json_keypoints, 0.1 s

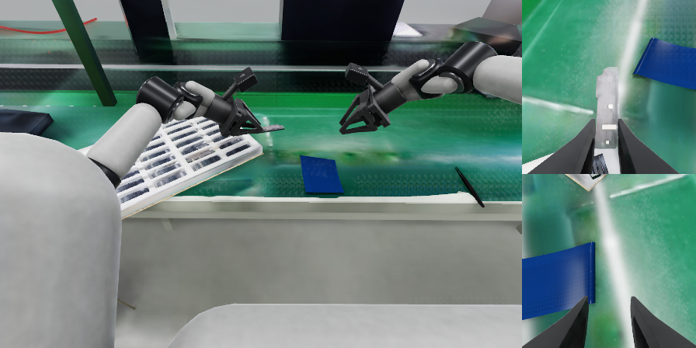R 582 -145 95, 11 66 -74, 97 -23 -6, 34. L 588 68 87, 21 -79 -58, -97 -26 0, 18. Base. Camera 64 59 457, 70 0 -72, 0 -100 1
{"right": {"points": [569.1, -223.8, 184.1, 556.2, -138.7, 96.2, 608.6, -151.0, 93.2]}, "left": {"points": [562.0, 162.3, 155.7, 569.1, 62.7, 86.5, 606.0, 72.6, 86.5]}, "base": [0.0, 0.0, 0.000]}

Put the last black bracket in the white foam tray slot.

{"right": {"points": [560.8, -241.6, 185.6, 554.1, -156.3, 97.0, 606.6, -173.2, 94.0]}, "left": {"points": [557.1, 173.8, 154.0, 568.5, 75.0, 84.7, 601.2, 84.6, 84.8]}}
